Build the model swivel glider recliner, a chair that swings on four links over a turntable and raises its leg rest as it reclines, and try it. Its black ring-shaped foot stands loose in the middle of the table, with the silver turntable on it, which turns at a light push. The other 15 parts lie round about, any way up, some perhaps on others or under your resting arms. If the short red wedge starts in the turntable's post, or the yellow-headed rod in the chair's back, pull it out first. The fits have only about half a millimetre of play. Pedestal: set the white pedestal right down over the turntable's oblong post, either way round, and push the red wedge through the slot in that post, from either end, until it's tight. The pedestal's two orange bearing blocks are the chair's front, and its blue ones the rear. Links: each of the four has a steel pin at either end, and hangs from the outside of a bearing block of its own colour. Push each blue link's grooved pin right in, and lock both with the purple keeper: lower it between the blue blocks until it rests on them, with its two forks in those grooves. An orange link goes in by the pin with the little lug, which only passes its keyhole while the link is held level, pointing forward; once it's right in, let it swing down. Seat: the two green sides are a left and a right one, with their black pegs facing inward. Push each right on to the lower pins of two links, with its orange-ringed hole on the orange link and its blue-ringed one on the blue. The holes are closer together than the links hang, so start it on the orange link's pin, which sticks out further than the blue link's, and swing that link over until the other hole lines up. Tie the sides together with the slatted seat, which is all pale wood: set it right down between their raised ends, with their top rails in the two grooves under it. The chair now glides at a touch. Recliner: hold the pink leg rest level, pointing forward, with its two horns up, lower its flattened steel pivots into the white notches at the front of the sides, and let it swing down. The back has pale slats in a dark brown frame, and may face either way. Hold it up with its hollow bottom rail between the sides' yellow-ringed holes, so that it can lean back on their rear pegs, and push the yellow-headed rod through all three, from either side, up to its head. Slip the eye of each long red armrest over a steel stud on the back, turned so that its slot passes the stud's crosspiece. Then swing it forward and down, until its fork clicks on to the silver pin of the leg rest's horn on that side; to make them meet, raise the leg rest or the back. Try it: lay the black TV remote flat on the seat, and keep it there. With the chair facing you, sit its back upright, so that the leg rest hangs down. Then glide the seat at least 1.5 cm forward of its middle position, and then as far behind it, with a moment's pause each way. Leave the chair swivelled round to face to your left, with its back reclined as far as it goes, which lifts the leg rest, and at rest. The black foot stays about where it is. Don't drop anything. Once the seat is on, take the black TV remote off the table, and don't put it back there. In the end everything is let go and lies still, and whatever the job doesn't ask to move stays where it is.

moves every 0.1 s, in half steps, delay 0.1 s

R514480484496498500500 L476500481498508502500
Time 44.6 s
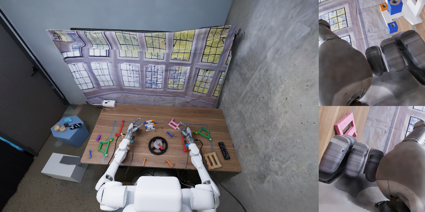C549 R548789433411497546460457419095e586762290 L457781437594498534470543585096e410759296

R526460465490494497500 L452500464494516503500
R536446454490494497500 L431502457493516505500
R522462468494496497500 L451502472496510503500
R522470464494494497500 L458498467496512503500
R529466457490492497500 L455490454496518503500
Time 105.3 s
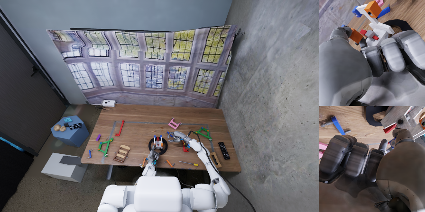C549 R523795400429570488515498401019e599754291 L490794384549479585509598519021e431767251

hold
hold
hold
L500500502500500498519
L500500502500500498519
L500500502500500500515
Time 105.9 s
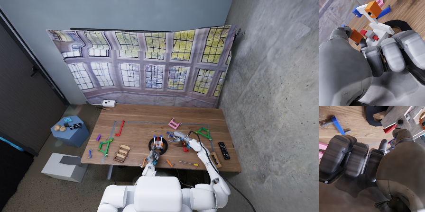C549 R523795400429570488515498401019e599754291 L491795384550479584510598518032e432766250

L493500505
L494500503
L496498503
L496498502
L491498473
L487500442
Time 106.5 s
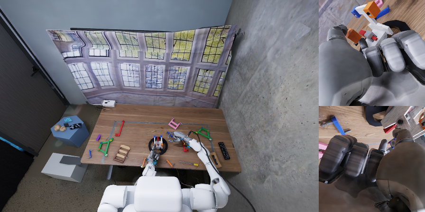C549 R523795400429570488515498401019e599754291 L491794384549479585510598519035e432766249

L492506451
L473506458493500505500e496478451
L448496464493500511500e488474448
L440496463492500513500
L437502474492500515500
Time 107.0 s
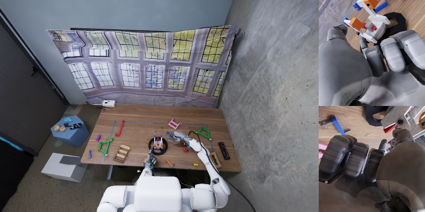C549 R523795400429570488515498401019e599754291 L484794374550484585505599516035e429762239

L429506486490502519500e479482475
L423504491489502521500e485482476
L448502494495500511500
L452502496495500511500
L440506493490502517500e496490485
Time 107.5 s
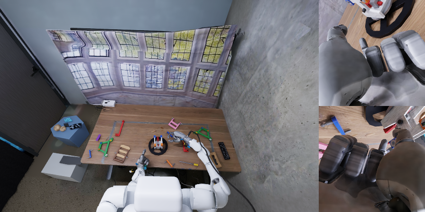C549 R523795400429570488515498401019e599754291 L469795371552496585492599509035e424758234

L422502495491502521500e498488482
L448500496495498511500
L450502496495498511500
L442502495492502515500
L422502495489502521500e547500481
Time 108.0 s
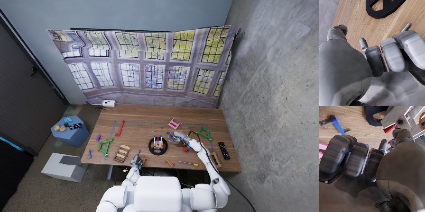C549 R523795400429570488515498401019e599754291 L454796370553511584477597502035e424756232

L448500496493498511500e560504483
L446500498495496509500
L438502497492500513500
L420502496492500519500e537510506
L450496500497498512500e548510506
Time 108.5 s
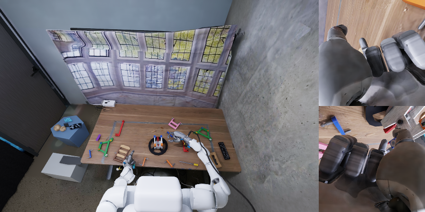C549 R523795400429570488515498401019e599754291 L438798369552525582464593495035e431757231

L450496500495498511500
L440500499492500515500
L419498500491500521500
L452496500497500512500e526512517
L451494502497500512500
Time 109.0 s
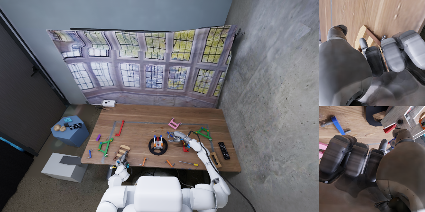C549 R523795400429570488515498401019e599754291 L425798368548536580452587490035e436760234

L440500499492500515500
L420500498491500521500e498516530
L452500500495500511500e515514524
L452500500495498511500
L440500499494500515500
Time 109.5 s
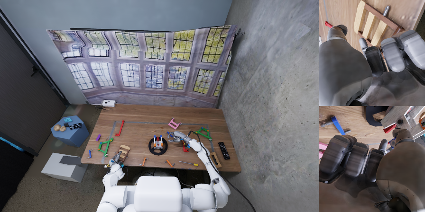C549 R523795400429570488515498401019e599754291 L412799367544545578443581485035e437762239

L420502496491502521500e487512529
L450500498494502513500e507512525
L452498500495500511500
L441502501492500515500
L420502498489500521500
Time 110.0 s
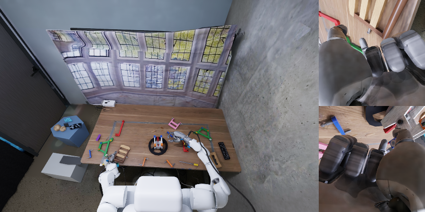C549 R523795400429570488515498401019e599754291 L399800367538555574433572481035e435764243

L452500500494500513500
L450500500494502513500e484502514
L440504497492502515500e476500515
L422502495490500519500
L452500498494500513500
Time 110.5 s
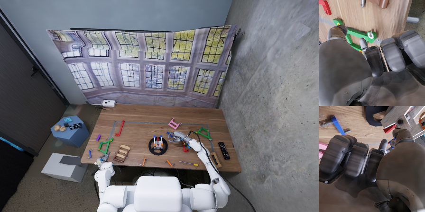C549 R523795400429570488515498401019e599754291 L382801366530566569423560476035e427764247

L450500500494502513500
L440502499492502517500
L420504494489502521500e455488509
L450502496492502513500
L452502496492500513500
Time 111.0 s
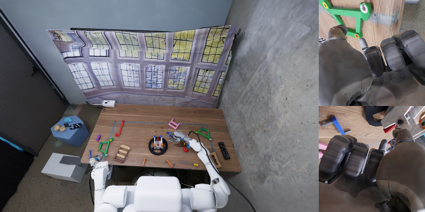C549 R523795400429570488515498401019e599754291 L368801365521573565416548474035e418762248

L440502499492502517500
L424502497489502521500
L454502497492502513500
L454504497492502513500
L440508497492502515500
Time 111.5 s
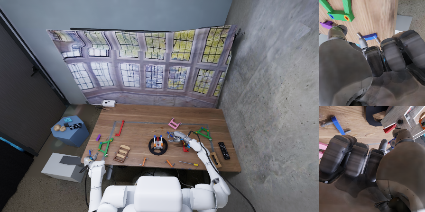C549 R523795400429570488515498401019e599754291 L356802365512579560411536472035e410759249

L424508495489502521500
L454504497492502513500
L466516500493502509500
L467526504495502509500
L463528504495502509500
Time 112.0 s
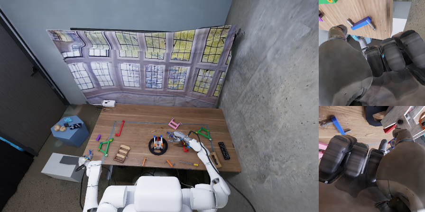C549 R523795400429570488515498401019e599754291 L344804364504583556408524471035e404756250

L471522503495502507500
L476518501495500507500e497502512
L486512502e503506510
L497512506
L502516504
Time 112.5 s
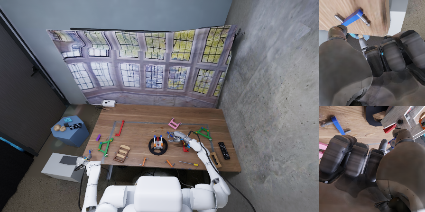C549 R523795400429570488515498401019e599754291 L337809364499585553406518470035e402755252

L503518504
L502518504
L502516504
L502516504
L502510502
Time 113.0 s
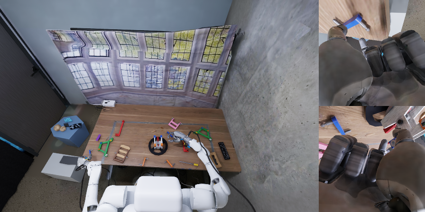C549 R523795400429570488515498401019e599754291 L338813366499585553406518470035e403756253

L502504500
hold
hold
L503512508502500502500
L504520517503500504500
L506520515
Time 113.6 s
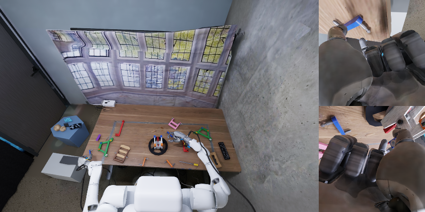C549 R523795400429570488515498401019e599754291 L338814367498584554406517470035e403756254

L505516511
L501514510
L501514510e517514512
L501514510e519514512
L503512506502498500500
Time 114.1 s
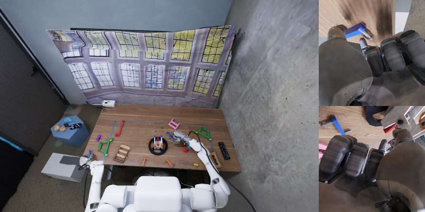C549 R523795400429570488515498401019e599754291 L338818369497584554406516471035e405758257

L501510506
L503512508
L501508506
L502504502
L502504500500500500463
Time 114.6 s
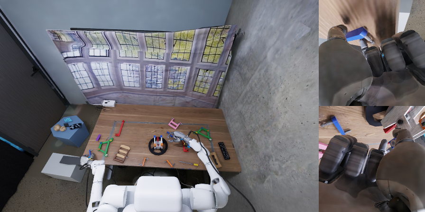C549 R523795400429570488515498401019e599754291 L338819371497583555406516470035e407760258

L502504500500500500463
L500502500498500500491
L500502498498500500494
L500502498500500500494
L500502498500502500494
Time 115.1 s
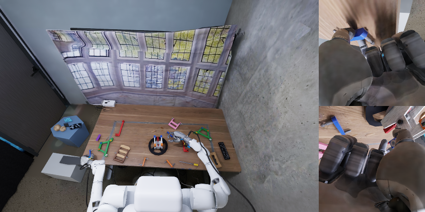C549 R523795400429570488515498401019e599754291 L338820371496583555406516470008e407760259

L500500498
hold
hold
hold
L500486500
L500472500
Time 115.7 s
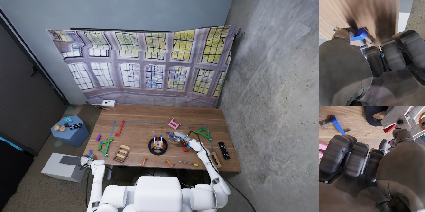C549 R523795400429570488515498401019e599754291 L338820371497584555406516471008e407759258

L498444502
L495420505
L493438507
L495470507
L498492502
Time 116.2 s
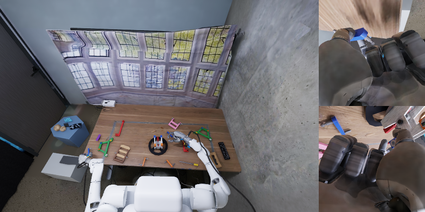C549 R523795400429570488515498401020e599754291 L339810370497584554406516471008e405758257

L498494504
L498494504
L498492504
L498494504
L498494504
L498496502
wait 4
R513482495499502506515 L527488509504504502494
R527464489498504514515 L554476517507508505494
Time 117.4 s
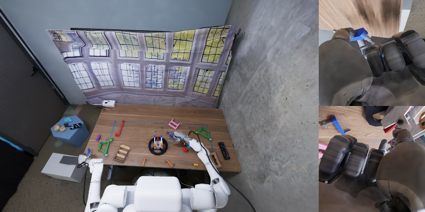C549 R523793400428568488515498401026e599753291 L339807371496583556405515471008e405758256

R538458486498504516508 L575478517507512507494
R527474491499502510500 L554494506503510504494
R529468489499502512500 L552492506504510502494
R538452486498504520500 L559484509505510505494
R550446486497504522500 L573480515507512507494e530510481
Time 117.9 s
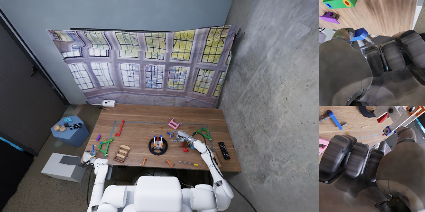C549 R531783397418556489513498401033e602752286 L353801376497579561402511481008e408759252

R533468490499502512500 L553492508503508504494e530512487
R531470492499504512500 L555494509504508502494
R532458488496506520500 L563486512505510505494
R538450484497506524500 L573480515507514505494
R525470489498504514500 L551490508504510502494
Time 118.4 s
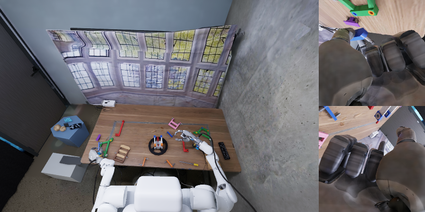C549 R539771394409541491509498400033e605751281 L367795379498575566401506490008e413760250

R517476492496504514500 L549490508503508504494e525508491
R515468492494504519500 L559482513505510507494e529510491
R517464490495504524500 L577482517507512505494
R511478493496504516500 L553490510504508502494
R504484497496504516500 L551488508504508502494
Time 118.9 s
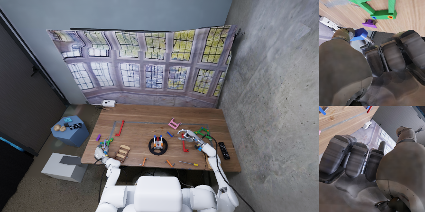C549 R543764392404527492507495400033e605751277 L380790383500572570400501498008e416761248

R500478498494506519500 L559482511505510505494
R498476498493506523500 L575478517507514507494e523506493
R497484496494504515500 L551488510503510504494e525508493
R496488498494504515500 L553490510504508502494
R494482499492506519500 L561484513505510505494
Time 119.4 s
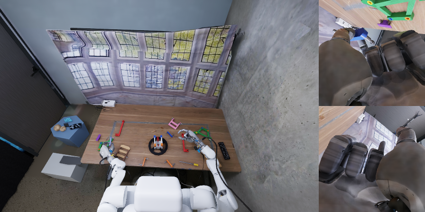C549 R543759392401511495504491400033e603753274 L392785386501569573400496506008e419762247

R492482499491506523500 L575476517507514505494
R492488497494504515500 L551482512505510505494
R492490499494504515500 L549482514505508505494e522508501
R490484499492506519500 L558478517507510507494e526510501
R488484499489506523500 L572480519507512505494
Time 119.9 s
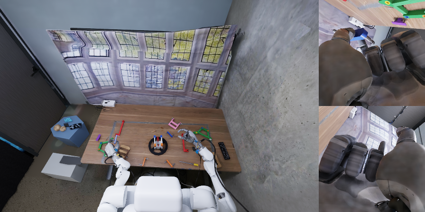C549 R541755392400494500501485401033e600755270 L406779390504564577402489514008e420763248

R490490497492504515500 L551490510504510502494
R488492499492504515500 L551486512503510504494
R486488500490506519500 L561478515507510507494e515506508
R482486500487506523500 L572472519509512507494e519510510
R486492498492502515500 L551488512504508502494
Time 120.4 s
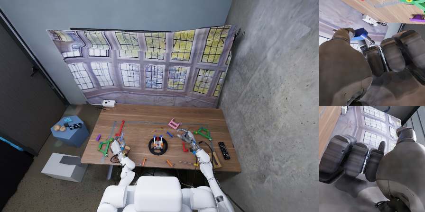C549 R538751392403478507499477403033e597757266 L420773393508559580404482522008e423764250

R484494498492502515500 L551490512504510502494
R482490502488504519500 L558482517505512505494
R476490499485504520500 L570476520507512507494
R482494498492504513500 L549484514505508507494e519508510
R482494500490504515500 L551484514505510505494e519508508
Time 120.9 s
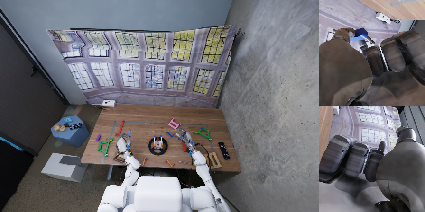C549 R535749393407466512499469405033e594759262 L433768397512556582407476529008e424766253

R478494501488504519500 L559484513505510505494
R472492501485504520500 L571478516505512507494
R480496500490502513500 L551486514503508504494
R476496499490502513500 L549484514505510505494
R471498505486504518500 L558482517507510507494
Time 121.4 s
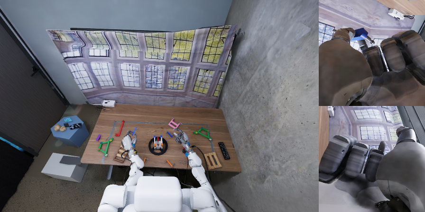C549 R531748394413455519500460408033e590761260 L445763400516552584411471535008e426767257

R461498503483504522500 L570474518507512507494e515508526
R472498501490502515500 L551484514503510504494e514506518
R465504504490500513500e484508502 L551482514505510505494
R459510509486502516500e475512505 L558480517507510507494
R444510509483502520500 L572474519507512507494
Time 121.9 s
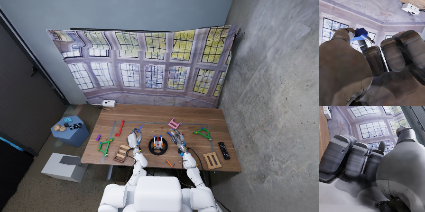C549 R524749395420447527504451413033e584763258 L457758404520549585416464540008e428768262

R457504505488502513500 L551482514505508505494
R453510508488500513500 L551484514505510505494
R444516515486502514500 L558480517505512507494
R428524516484502518500 L570474518507512507494
R448516510490500513500 L549480514505508505494
